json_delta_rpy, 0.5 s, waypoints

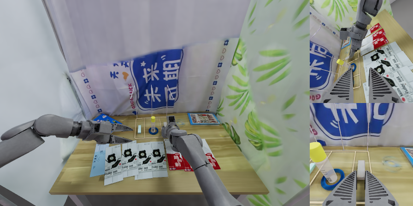R 688 -55 36, 82 8 -57, 9 -100 0, 23. L 501 153 161, 41 -70 -58, -82 0 -58, 46. Base. Camera 48 23 650, 84 0 -54, 0 -100 0

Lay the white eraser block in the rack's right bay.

{"right": {"position": {"x": 2.4, "y": -0.3, "z": -12.3}, "rotation": {"roll": 0.1, "pitch": -0.2, "yaw": -0.3}, "grip": 0.31}, "left": {"position": {"x": 0.0, "y": -0.2, "z": -0.3}, "rotation": {"roll": 0.0, "pitch": 0.0, "yaw": 0.1}, "grip": 0.40}, "base": {"forward": -0.1, "left": 0.0, "turn_left": 0.0}}
